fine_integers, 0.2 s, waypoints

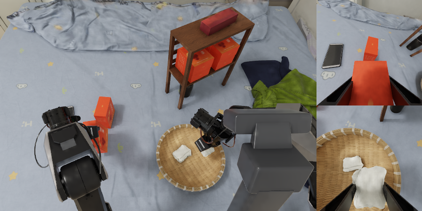R 286 -20 122, 11 7 -99, 45 -89 -2, 43. L 343 419 171, 58 -16 -80, 1 -98 20, 49. Camera 0 194 876, 53 -4 -85, -4 -100 2
28625,-2012,12174,-30070,-7115,-1878,4251,34340,41925,17136,28048,1073,9030,4900

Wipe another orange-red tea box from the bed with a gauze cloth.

29127,-2152,13808,-29773,-6282,-2647,0,35356,38882,18048,27075,379,9584,623
